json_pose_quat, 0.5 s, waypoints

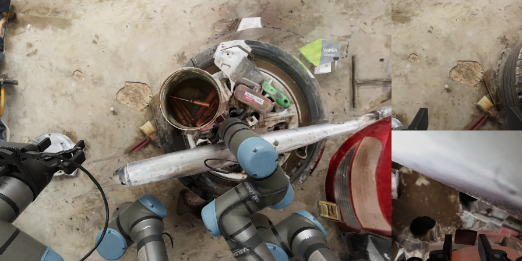R 460 -69 217, 21 21 -95, -71 71 0, 33. L 376 334 403, 46 -3 -88, 2 -100 5, 88. Camera 466 -16 990, -6 3 -100, 8 -100 -4
{"right": {"position": [0.460, -0.069, 0.217], "rotation": [0.141, -0.377, 0.914, 0.056], "gripper": 0.033}, "left": {"position": [0.376, 0.334, 0.403], "rotation": [0.020, 0.971, 0.014, 0.239], "gripper": 0.088}}

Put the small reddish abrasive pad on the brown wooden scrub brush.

{"right": {"position": [0.462, -0.068, 0.212], "rotation": [0.140, -0.378, 0.913, 0.056]}}
